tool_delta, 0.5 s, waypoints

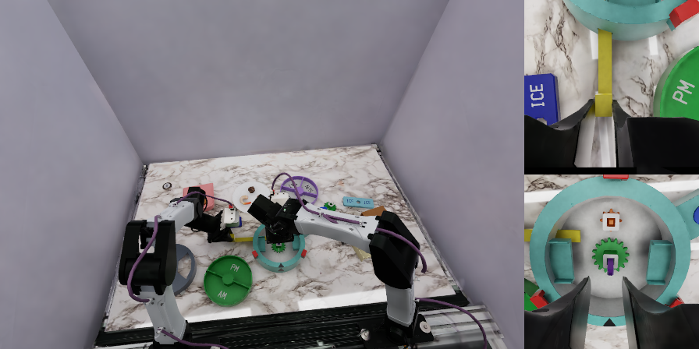R 39 795 399, -2 89 46, 100 -1 7, 33. L -129 834 423, 77 64 3, 4 0 -100, 15. Camera 882, -2 76 65, 100 2 0

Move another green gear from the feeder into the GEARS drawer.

R495499520500501502499 L500500500500500500486
